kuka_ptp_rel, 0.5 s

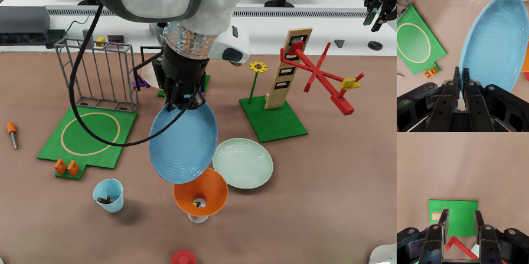R joints -47 1 47 -101 -1 102 78, 568 -523 382, 0 0 -100, -97 -25 1, 30. L joints -25 6 -49 -101 20 96 -31, 258 43 354, 19 24 -95, -68 -67 -30, 3. Camera -134 6 728, 65 -4 -76, -2 -100 3

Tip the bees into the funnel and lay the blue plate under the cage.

R: GRIP(29.8)
L: PTP_REL {A1 0.53, A2 -11.77, A3 10.84, A4 -10.37, A5 -13.04, A6 7.69, A7 9.48}
L: GRIP(0.1)
